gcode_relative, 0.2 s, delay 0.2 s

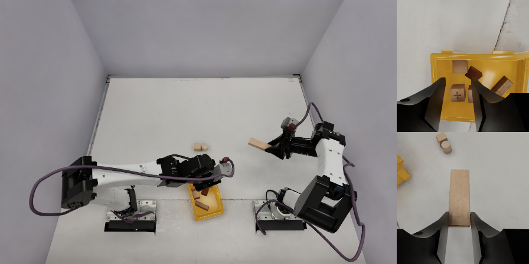R 214 -259 168, 42 81 -41, 87 -49 -8, 30. L 100 -6 119, 23 -60 -77, -96 -26 -9, 38. Camera -169 29 963, 50 0 -87, 0 -100 0

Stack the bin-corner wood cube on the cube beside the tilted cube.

T1 G91 G1 X0.0 Y0.0 Z0.0 A0.0 B0.0 C0.0 S0.0
T2 G91 G1 X1.0 Y-2.0 Z-14.7 A-0.1 B-0.2 C0.9 S37.9
